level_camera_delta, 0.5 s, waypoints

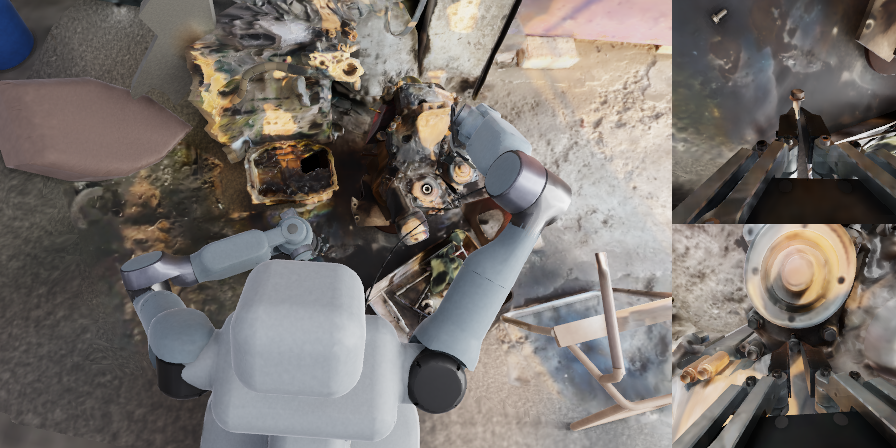R 338 1221 666, -5 97 24, -52 18 -84, 13. L -25 1370 418, 22 96 15, 87 -26 43, 6. Camera 1575, 1 94 35, 100 -1 0

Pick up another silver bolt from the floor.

R500504501497570518487 L559407524552569480494
